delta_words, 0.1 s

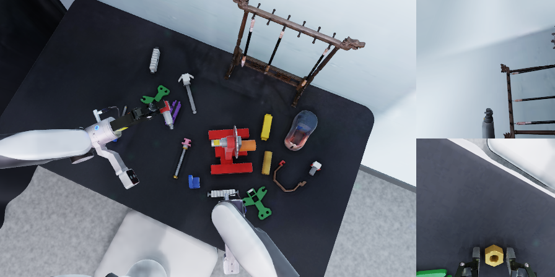R 50 1010 -9, -3 100 -1, -100 -3 -6, 34. L -113 714 258, 90 -28 32, 20 94 27, 23. Camera 1029, 0 97 24, 100 0 0

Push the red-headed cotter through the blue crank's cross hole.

R up 16 cw 1 tipleft 1 open 1 L right 0 close 23
